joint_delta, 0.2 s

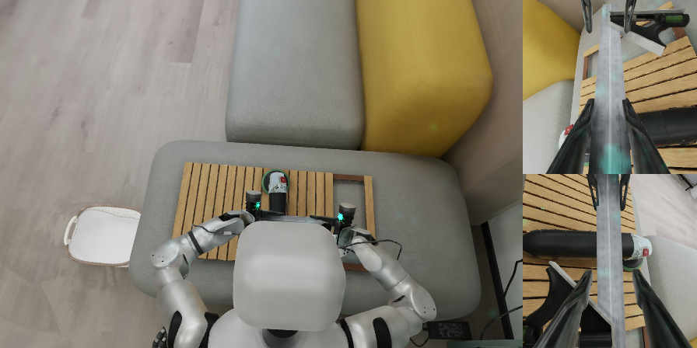R joints -33 -56 33 -21 15 38 11, 287 -105 199, 44 76 -48, 80 -8 60, 34. L joints -61 35 -67 -1 -16 -28 3, 298 -14 189, 24 -88 -41, -81 5 -59, 25. Camera -22 45 1125, 44 0 -90, 4 -100 2

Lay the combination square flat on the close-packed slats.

R525354512443565417463499 L524543516469479523507475
